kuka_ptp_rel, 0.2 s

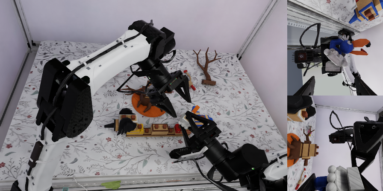R joints 85 98 30 72 49 -99, 179 -33 204, 84 54 6, -10 4 99, 67. L joints -45 123 123 -83 56 -88, 199 -4 252, -54 -64 -55, 67 -72 18, 66. Camera -122 206 699, 62 -18 -77, -10 -98 15

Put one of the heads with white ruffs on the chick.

R: PTP_REL {A1 0.03, A2 0.07, A3 -0.05, A4 0.02, A5 -0.04, A6 0.07}
R: GRIP(34.8)
L: PTP_REL {A1 -0.11, A2 0.16, A3 0.16, A4 -0.04, A5 0.16, A6 -0.08}
L: GRIP(65.2)
